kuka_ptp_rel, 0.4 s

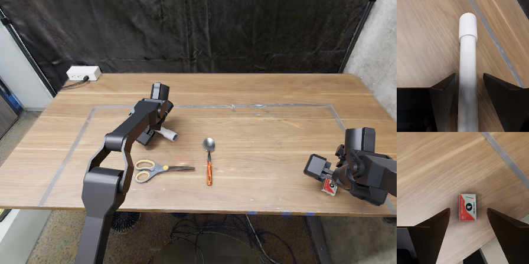R joints -14 95 55 -21 9 15, 364 -372 55, 42 -28 -86, -53 -85 1, 57. L joints -9 151 131 -35 -23 -66, 633 221 25, 58 31 -76, 77 -50 38, 43. Camera 23 19 632, 68 2 -73, 2 -100 -2

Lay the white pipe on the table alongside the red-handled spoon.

R: GRIP(57.7)
L: PTP_REL {A1 0.10, A2 0.07, A3 -0.49, A4 0.27, A5 0.07, A6 0.20}
L: GRIP(32.3)
